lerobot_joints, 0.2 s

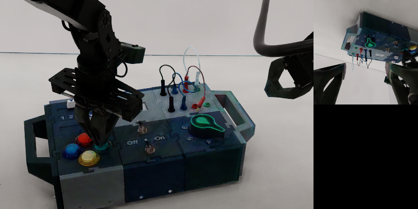R joints 33 -49 59 0 40 -3, 203 -158 249, 51 37 -78, -57 82 1, 65. L joints -33 7 34 1 47 -3, 271 114 100, 2 0 -100, 56 83 1, 0. Camera -303 41 557, 83 -3 -56, -3 -100 0
{"right_j1.pos": 32.9, "right_j2.pos": -48.7, "right_j3.pos": 59.0, "right_j4.pos": 0.3, "right_j5.pos": 40.2, "right_j6.pos": -2.6, "right_grip.pos": 100, "left_j1.pos": -32.8, "left_j2.pos": 7.0, "left_j3.pos": 34.3, "left_j4.pos": 1.5, "left_j5.pos": 47.3, "left_j6.pos": -3.0, "left_grip.pos": 0}

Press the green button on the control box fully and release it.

{"right_j1.pos": 32.9, "right_j2.pos": -48.7, "right_j3.pos": 59.0, "right_j4.pos": 0.3, "right_j5.pos": 40.2, "right_j6.pos": -2.6, "right_grip.pos": 100, "left_j1.pos": -33.3, "left_j2.pos": 6.3, "left_j3.pos": 34.7, "left_j4.pos": 1.4, "left_j5.pos": 48.5, "left_j6.pos": -3.7, "left_grip.pos": 0}
